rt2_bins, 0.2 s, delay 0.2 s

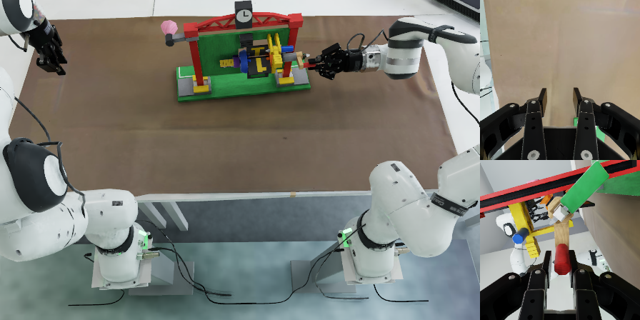R 522 -232 178, -11 99 1, -23 -1 -97, 22. L 411 520 319, 0 0 -100, 100 7 0, 39. Camera -249 16 1089, 42 0 -91, -2 -100 -1

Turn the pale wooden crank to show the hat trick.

0 128 128 128 128 128 128 189 128 128 128 128 128 128 140
